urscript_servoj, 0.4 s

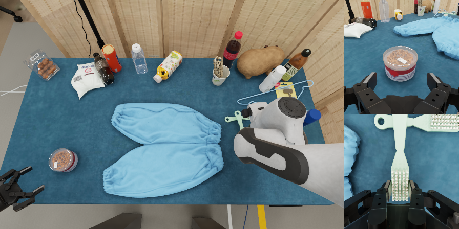R joints -31 13 20 -144 -13 155 -57, 454 -325 59, -1 -1 -100, 21 -98 1, 29. L joints -39 -40 120 -149 -27 131 98, 260 484 79, 67 -61 -42, -67 -74 0, 85. Camera 244 -24 837, 37 2 -93, 5 -100 0
servoj([-0.5405, 0.2249, 0.3554, -2.5175, -0.2259, 2.7130, -0.9902]) # right
rq_move(167) # right
servoj([-0.6881, -0.6980, 2.0948, -2.6075, -0.4726, 2.2847, 1.7063]) # left
rq_move(1) # left

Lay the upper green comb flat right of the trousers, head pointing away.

servoj([-0.5738, 0.1691, 0.3928, -2.5523, -0.1583, 2.6998, -1.0536]) # right
rq_move(254) # right
rq_move(0) # left
